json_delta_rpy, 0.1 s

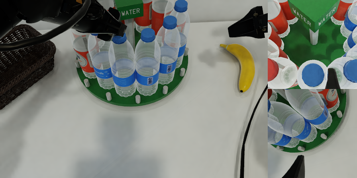R 349 -225 251, 43 52 -73, 43 -83 -34, 100. L 339 71 286, 54 -35 -76, -54 -84 0, 47. Camera -8 10 587, 54 3 -84, -1 -100 -4

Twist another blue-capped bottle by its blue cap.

{"left": {"position": {"x": -1.0, "y": -1.6, "z": -0.1}, "rotation": {"roll": 0.0, "pitch": 0.0, "yaw": -2.6}}}
